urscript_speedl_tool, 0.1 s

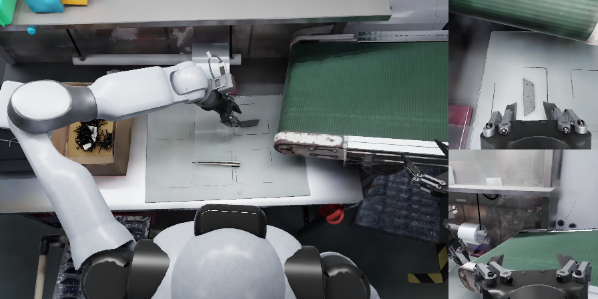R 457 793 304, -36 27 89, 92 -3 38, 90. L 63 1065 506, 49 87 7, 13 0 -99, 45. Camera 1116, 1 94 35, 100 -1 0

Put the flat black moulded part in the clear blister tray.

speedl(in_tool([0.000, 0.000, 0.000, 0.00, 0.00, 0.00]), a=5) # right
rq_move(0) # right
speedl(in_tool([0.002, 0.001, 0.024, 0.02, -0.03, 0.03]), a=5) # left
rq_move(125) # left
